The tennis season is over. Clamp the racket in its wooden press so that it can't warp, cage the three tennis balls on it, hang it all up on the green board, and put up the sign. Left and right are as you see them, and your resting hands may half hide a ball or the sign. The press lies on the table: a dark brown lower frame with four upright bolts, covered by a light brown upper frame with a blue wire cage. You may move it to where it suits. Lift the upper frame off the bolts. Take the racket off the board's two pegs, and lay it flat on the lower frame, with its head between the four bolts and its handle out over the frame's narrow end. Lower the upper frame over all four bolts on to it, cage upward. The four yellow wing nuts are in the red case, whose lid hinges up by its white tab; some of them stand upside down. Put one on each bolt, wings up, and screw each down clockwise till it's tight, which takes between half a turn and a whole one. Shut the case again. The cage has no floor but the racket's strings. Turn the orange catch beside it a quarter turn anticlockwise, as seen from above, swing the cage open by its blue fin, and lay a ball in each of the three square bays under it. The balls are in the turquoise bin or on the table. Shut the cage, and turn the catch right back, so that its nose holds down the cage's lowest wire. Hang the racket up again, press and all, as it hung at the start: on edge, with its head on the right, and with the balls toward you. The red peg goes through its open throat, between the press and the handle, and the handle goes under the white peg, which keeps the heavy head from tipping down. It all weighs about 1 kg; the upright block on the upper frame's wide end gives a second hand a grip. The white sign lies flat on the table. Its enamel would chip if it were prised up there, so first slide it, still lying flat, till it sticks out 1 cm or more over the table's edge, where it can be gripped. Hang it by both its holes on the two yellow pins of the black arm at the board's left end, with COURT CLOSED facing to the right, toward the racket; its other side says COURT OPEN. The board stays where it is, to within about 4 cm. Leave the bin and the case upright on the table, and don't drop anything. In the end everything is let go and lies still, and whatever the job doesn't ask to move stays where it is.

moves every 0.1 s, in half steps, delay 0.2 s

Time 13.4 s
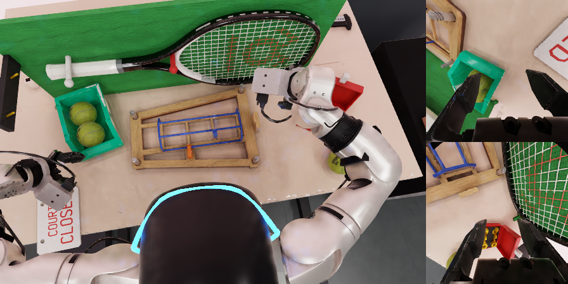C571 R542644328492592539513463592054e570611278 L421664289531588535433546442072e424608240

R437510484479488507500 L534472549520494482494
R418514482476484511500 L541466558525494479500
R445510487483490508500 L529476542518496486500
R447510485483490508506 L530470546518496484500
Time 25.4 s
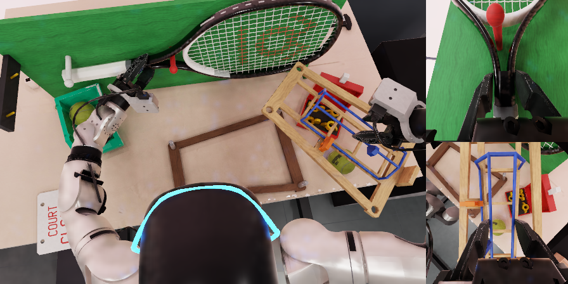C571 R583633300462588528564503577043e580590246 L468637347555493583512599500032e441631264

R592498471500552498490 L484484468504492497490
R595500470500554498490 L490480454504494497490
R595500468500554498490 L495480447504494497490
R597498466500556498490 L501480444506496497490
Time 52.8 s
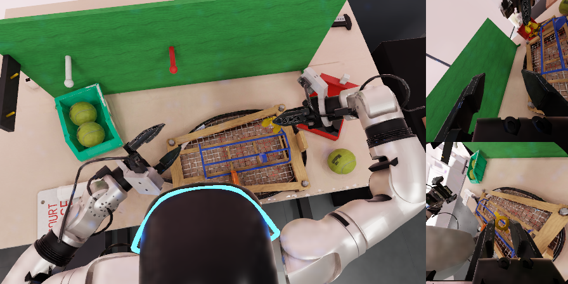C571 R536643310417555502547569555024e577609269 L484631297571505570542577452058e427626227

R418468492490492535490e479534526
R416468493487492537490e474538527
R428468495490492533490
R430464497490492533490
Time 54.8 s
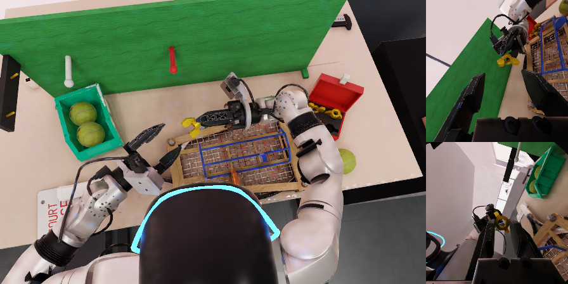C571 R493633305404483479478595524024e556629282 L484631297571505570542577452058e427626227

R492482499501496508490
R494482497503496506490
R495484495503496506490
R493484495503496506490
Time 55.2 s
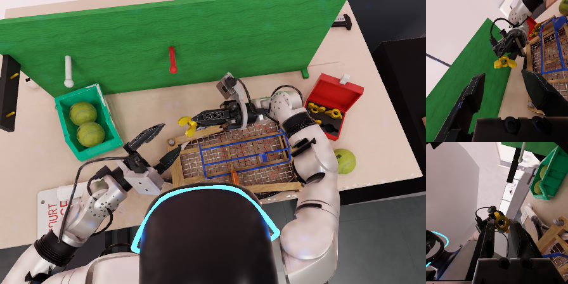C571 R492633306404480479475594522024e554629282 L484631297571505570542577452058e427626227

R495482495503498506490
R495486495
R496486498
R500492502
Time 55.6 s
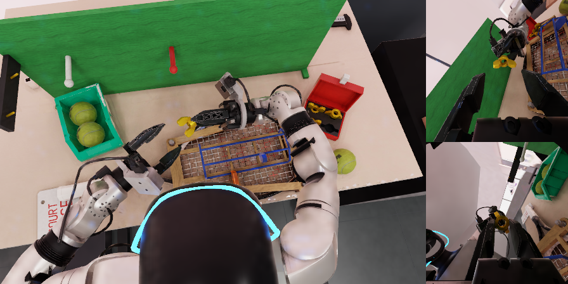C571 R491632305405479477474594522024e554629283 L484631297571505570542577452058e427626227

R500496502
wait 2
L511502509
L520504519502500500500
L526506521
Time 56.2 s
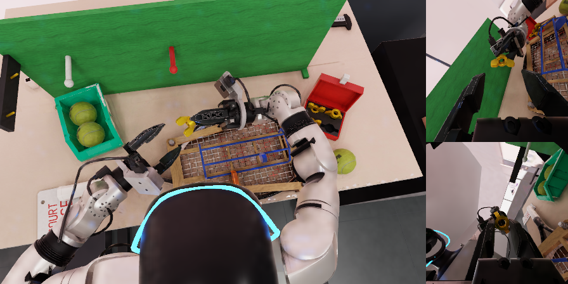C571 R491631305405478478473594522024e554629283 L485631297571504570542577452058e427627228

L517512512
L513510512
L511506511
L512502514
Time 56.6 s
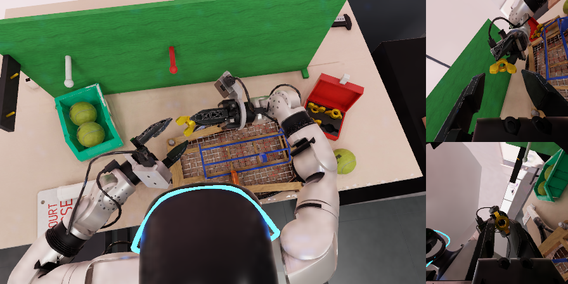C571 R491631305405478478473593523024e554629283 L489631301572504570542578453058e428630233

L511504511
L510504513
L509504509
L507504509502498502500
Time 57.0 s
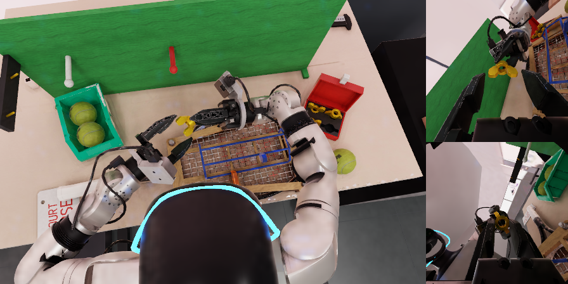C571 R491631305405477478472593523024e554629283 L491631303572504570542577453058e429632235

L505502507
L503498504
L502498502
L502496500502500500460
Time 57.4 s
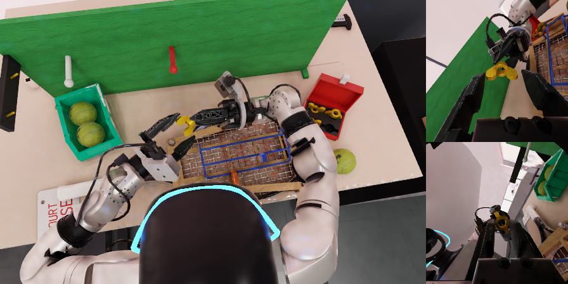C571 R491631305405477478472593523024e554629283 L491632303571504570542578453058e429633237

L502496500502500500460
L504500499500502502460
L504500499500502502460
L504500499500502502460
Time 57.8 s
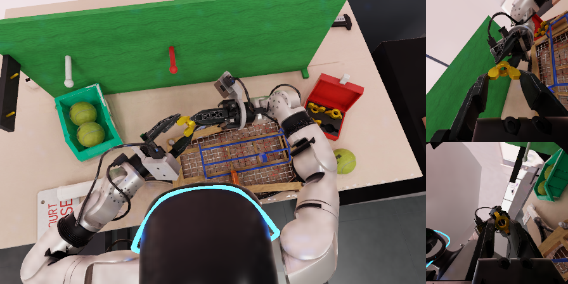C571 R491631305405477478473594522024e554629283 L491631304570503571543578454045e429633237

L504500497
L502500496
L502502496
L502500496
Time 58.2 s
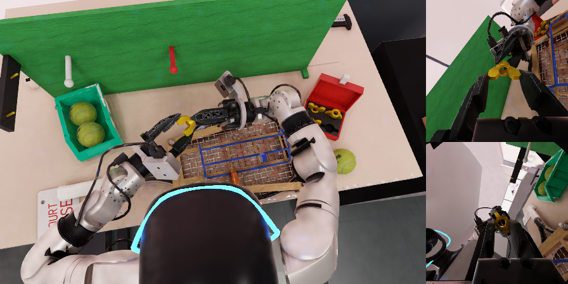C571 R491631305405477478472593522024e554629283 L491631304570504571542578454045e429633237

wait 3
R500500498500498498519
R500500498500498498519
R500500500500500500515
R502504498 L488498515502492498490
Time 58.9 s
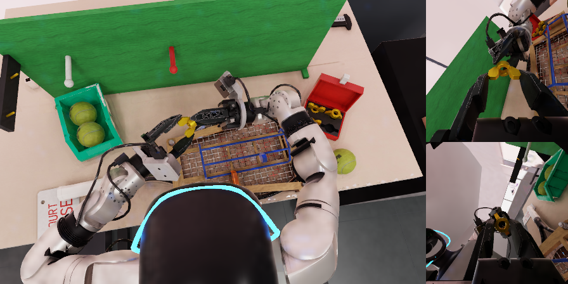C571 R491630305405478477472593523040e554629283 L493632302573505568539578452045e429633237

R502504498 L488500513500494498490
L493500509
L498496504
R531506510 L500496502
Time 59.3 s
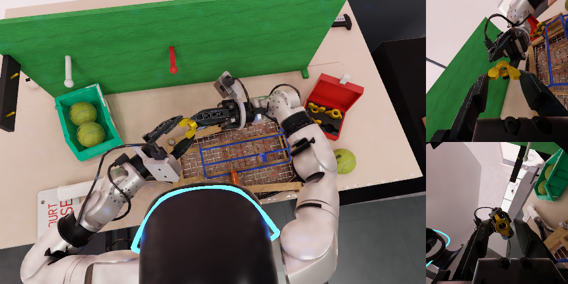C571 R491631305405478477473593523041e554629283 L492632303571505570541578453045e429633237

R558512517 L500496500
R554520517
R549524512504506482500 L484498486498498502490
R553530509508514469500 L465502471496496503490
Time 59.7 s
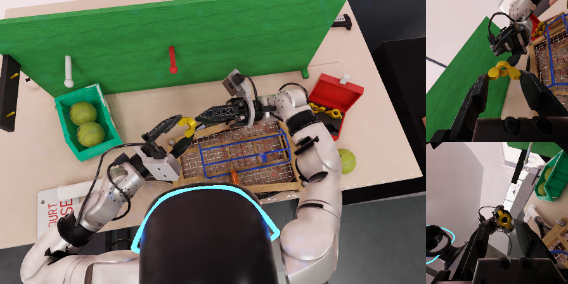C571 R498631307406476478471593522041e557627282 L491632304571505570541578453045e429632236

R562532508511518461494 L466512480484494512490
R562528508511518461494 L476516497476494517490
R557522509511518463495 L483526508465492520490
R559524509511518461500 L479540507459490523490
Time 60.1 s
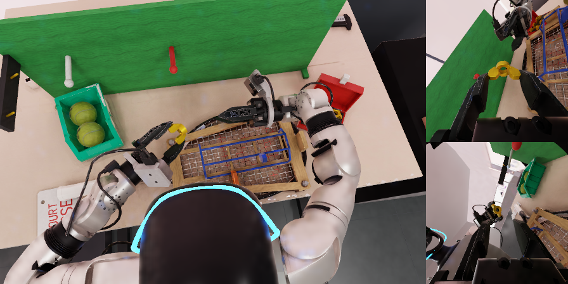C571 R510637309401501488497595530036e565623278 L486634301567517572537576447045e427627234

R561524510511518461500 L479544505459488523490
R563524510511518461500 L477546505459488525490
R563526510509520461500 L477548503457488525490
R563526510511520461500 L475550503454486527490
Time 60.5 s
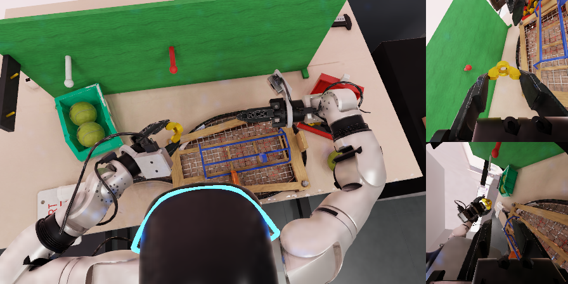C571 R522642311403526500524590535035e572619274 L483639303560541569531568433045e426622240

R563524510511520461495 L476550499452486526490
R565522512513520461495 L476548497453486524490
R567522514513520461500 L476542497455484525490
R568522517513522461500 L476540497454484527490
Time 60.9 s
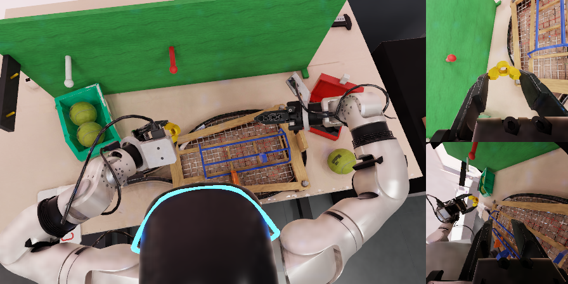C571 R532646312412546512546581536030e577615269 L481644303550561561526556422045e427620249

R569522515513522461500 L478536497454484527490
R569522515513522459500 L476536497454484527490
R566520516513520459500 L476534497454482527490
R568520517513520459500 L476528499456482527490
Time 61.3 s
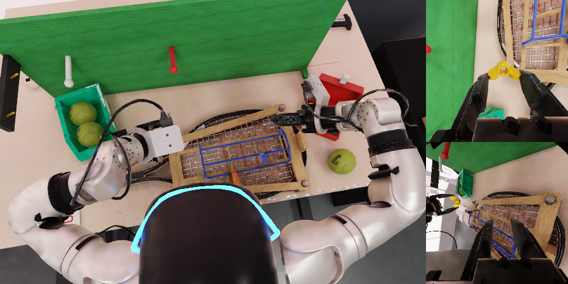C571 R545652314430566526571562533030e580612264 L479648303535583544524538411045e433615262

R573520515513522459500 L478526499456482527490e536452547
R575520515515522460500 L478524501458482527490e537450541
R570518517515522460500 L480526498456484527490
R570516517515522460500e507502479 L480526498457484525490
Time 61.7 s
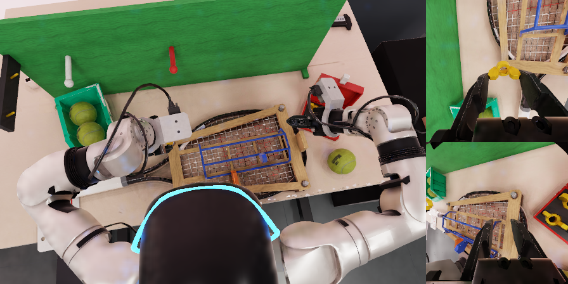C571 R555656315449578536586543528030e582609260 L478650303520594528525523406045e439609270

R549506514511516473500e506508487 L482516500472488517490
R546500518513512475500 L481512506478488515490
R552502517512512471500 L485506506480490516490
R557510511510514471500 L489504511482490518490
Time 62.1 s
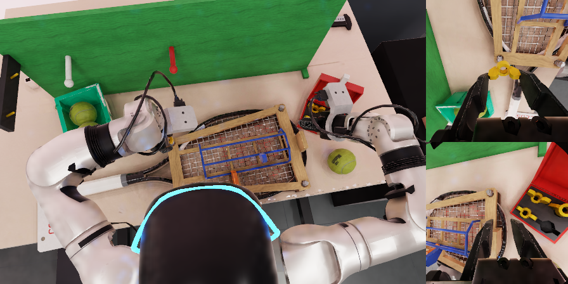C571 R563659316466582545594527522030e583609257 L476654302508599508529505404045e445603275

R543502509509510479500 L487502508488490513490
R537500511508510481500 L489500509497492506490
R535502508506508483500 L493496509
R535502508506510483500 L497494510e504482499
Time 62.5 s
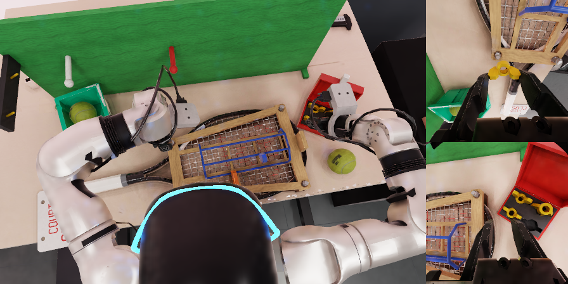C571 R568661317478584549597515518030e583609256 L475655302500600498532498405045e449601277

R533502506504508484500e502514496 L497494510e504480499
R533502506504508484500e502516496 L498496504
R534502504504508482500 L496500503
R538500505504508482500 L498498504
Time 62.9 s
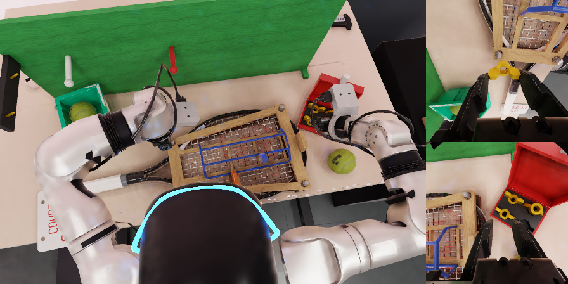C571 R571662318484584551598510515030e583610255 L475655302500600499533499405045e450599277

R528500503504506486500 L498498504
R522498505505504491500
R518498502503504492500
R514498502503502494500
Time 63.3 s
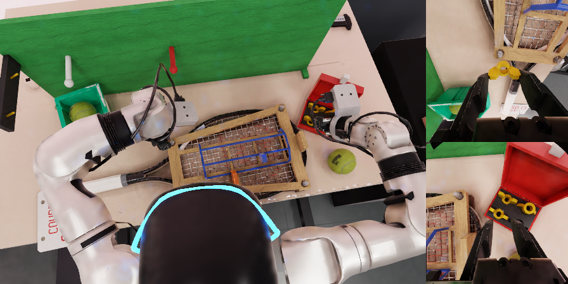C571 R574662318490584553599503512030e583611255 L474655303500600500533500406045e450599277

R514498504
R514496504
R514498502
R508498501
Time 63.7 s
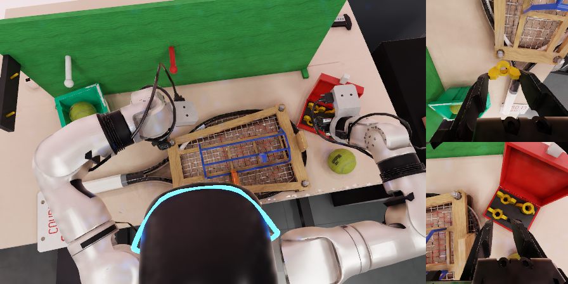C571 R575662318492584554599502512030e584611255 L474655303500600500533500406045e450599277

R506498501
R504498500
hold
hold
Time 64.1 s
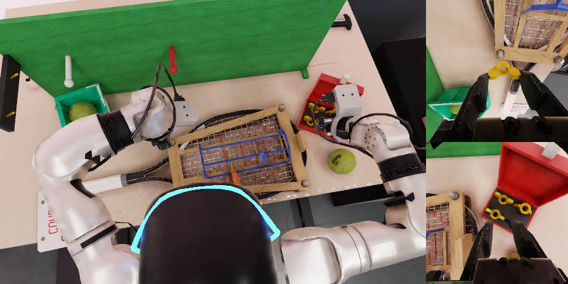C571 R575662319493584554599501512030e584611255 L474655303500600500533500406045e450599277

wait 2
R500520502 L508506503496500514490
R499538506 L515510506495500526490
R499548510 L515514508494500535490
R501548510498498500500 L507516511496496536490
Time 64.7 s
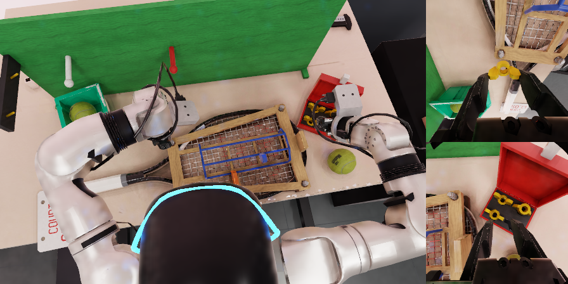C571 R575664319493583555599501512030e583613255 L477656303494600498531500405045e454599278

R501536506 L503522508497496528490
R502524502 L501524508498496520490
R498512498 L493520505499496512490
R496508498 L496518501499498506490
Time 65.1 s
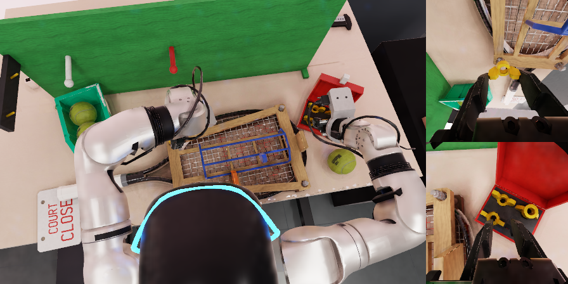C571 R576670321493584554599501512030e583617257 L479658304478597496531503405045e465599282

R494506499498500502470 L494514499e506500501
R494506497498500502470 L496512500e506496499
R498506498498500500484 L497508496
R496506498498500500485 L492506497
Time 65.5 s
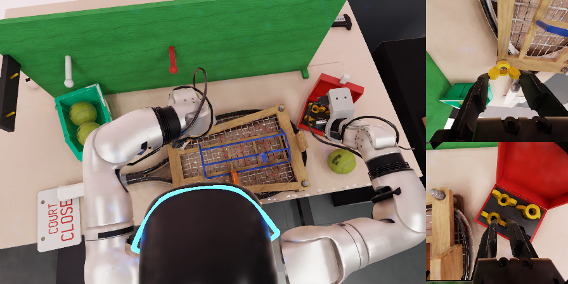C571 R576670321492584554599501512016e582618257 L478661305476597496532504405045e467600282

R499506496498500500485 L492504497
R499506496498500500485 L492504497
R499506496 L493506495501500488490
R499506496 L493508495503500474490
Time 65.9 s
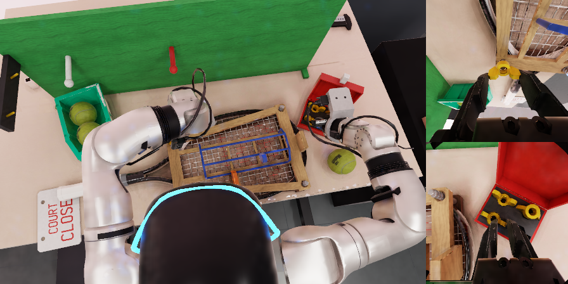C571 R576670321493584554599501512016e582618257 L478661305477597496532504405045e464600281

R499504496 L497508496505502462490
R499504496 L499510496507502463490e434502480
R499502496 L502508496505502476490e461498487
R499498496 L500508498503500490490
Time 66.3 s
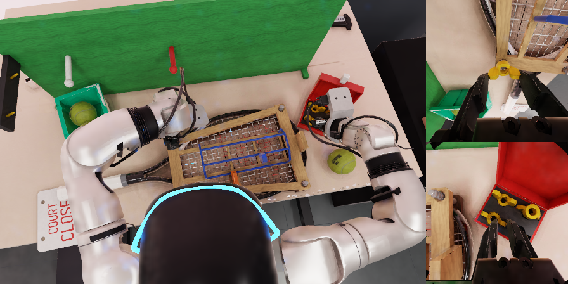C571 R576670321493584555599500512016e582618257 L477662304497600499533500406045e457600280

R500494496 L500508496
R500488496 L500504498
R499482496 L500504498
R498474500 L500504498
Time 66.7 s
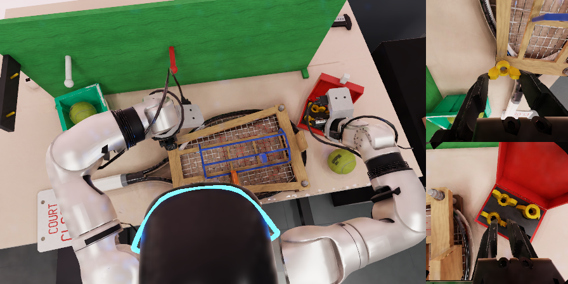C571 R576670321493584554599500512016e582617257 L477662304499600500533500406045e454600279

R498460502502492502490 L500504498
R496450501504484502490
R496456498504470502490
R497466496504460500490
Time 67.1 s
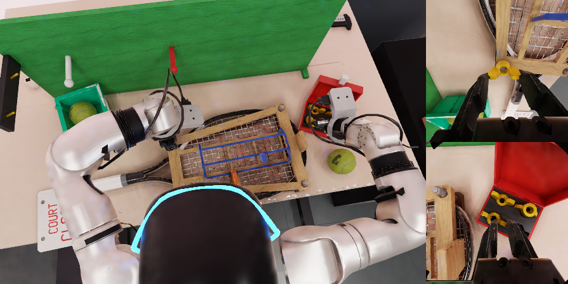C571 R576666319491585552599501515016e583614256 L477662304500600500533500406045e454600279

R499476494504454499490
R501482490502452498490
R501482488502452498490
R503482488502452496490
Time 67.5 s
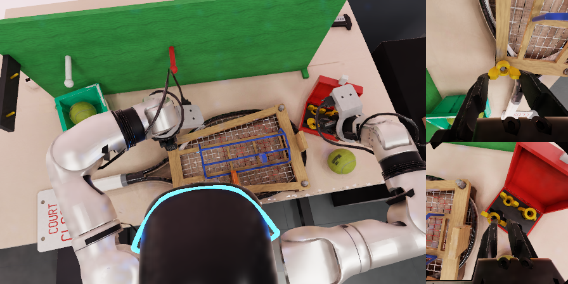C571 R574663317476585548592503540016e583609255 L477662304499600500533500406045e454600279

R502482486504452497490
R502482486504452497490
R502480484502452496490
R502482486502452496490
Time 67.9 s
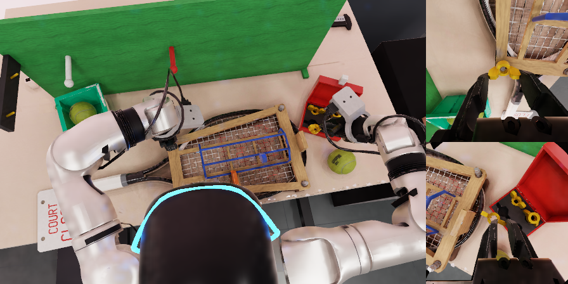C571 R574661313462584538575504566016e583608255 L477663304499600500533500406045e454600279

R502482484502452496490
R500484482502452498490
R501486480502452498490
R499486480502452498490 Le504490500
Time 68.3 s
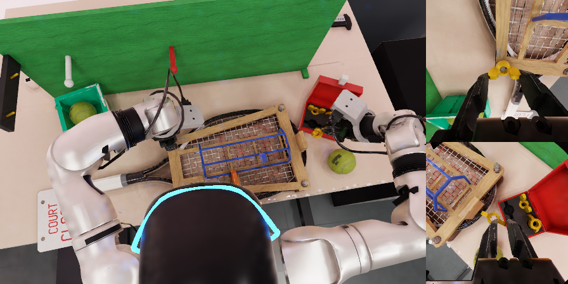C571 R574659311453584528556503583016e583609255 L477663304499600500533500406045e454600279

R499486478502452496490 Le504490500
R499488476500452496490
R497488473500452496490
R495490473500452498490
